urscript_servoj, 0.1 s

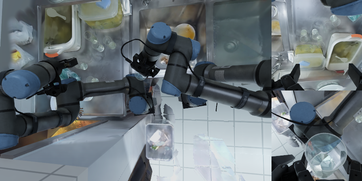R joints -25 -58 -112 -85 113 -69, 169 95 770, -24 39 -89, 71 70 11, 64. L joints 0 -142 58 2 -63 89, 253 413 955, 45 12 -88, 0 99 14, 88. Camera 13 -7 1575, 8 19 -98, -16 -97 -20
servoj([-0.4398, -1.0180, -1.9461, -1.4772, 1.9636, -1.2085]) # right
rq_move(70) # right
servoj([0.0038, -2.4818, 1.0187, 0.0279, -1.1032, 1.5589]) # left
rq_move(0) # left

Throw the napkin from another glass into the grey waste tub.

servoj([-0.5021, -1.0445, -1.9291, -1.4482, 2.0093, -1.2526]) # right
rq_move(186) # right
